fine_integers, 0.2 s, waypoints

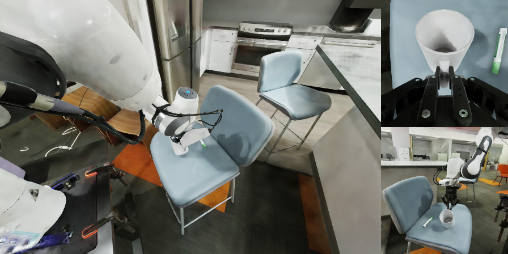R 552 120 137, -3 21 -98, 100 7 -1, 16. Camera 391 -325 726, 30 63 -71, 90 -44 -1
55222,11961,13711,-20313,-21722,-1983,1634

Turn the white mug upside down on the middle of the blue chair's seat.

55679,12378,15433,-22673,-23575,2231,5
